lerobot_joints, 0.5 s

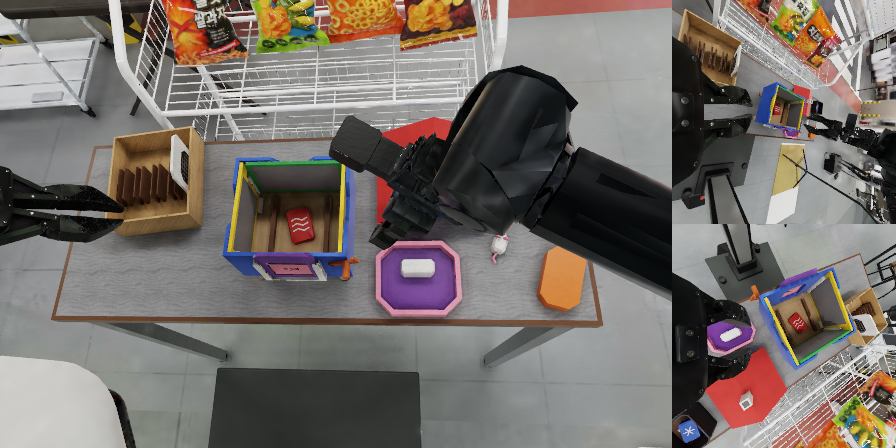R joints -71 -62 73 -122 -66 73 12, 412 -186 155, 19 30 -94, 88 -47 2, 43. L joints -77 85 -78 -128 59 33 -41, 386 177 284, 16 -68 -71, -97 -23 0, 18. Camera 135 -192 839, 37 11 -92, 0 -99 -12
{"right_j1.pos": -71.1, "right_j2.pos": -62.0, "right_j3.pos": 72.5, "right_j4.pos": -121.8, "right_j5.pos": -65.5, "right_j6.pos": 72.8, "right_j7.pos": 12.1, "right_grip.pos": 46, "left_j1.pos": -76.7, "left_j2.pos": 84.8, "left_j3.pos": -77.9, "left_j4.pos": -127.6, "left_j5.pos": 59.1, "left_j6.pos": 33.3, "left_j7.pos": -40.9, "left_grip.pos": 19}

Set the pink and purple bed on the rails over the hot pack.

{"right_j1.pos": -72.4, "right_j2.pos": -69.2, "right_j3.pos": 94.4, "right_j4.pos": -115.9, "right_j5.pos": -22.7, "right_j6.pos": 38.9, "right_j7.pos": 47.2, "right_grip.pos": 45, "left_j1.pos": -76.7, "left_j2.pos": 84.8, "left_j3.pos": -77.9, "left_j4.pos": -127.6, "left_j5.pos": 59.1, "left_j6.pos": 33.3, "left_j7.pos": -40.9, "left_grip.pos": 21}
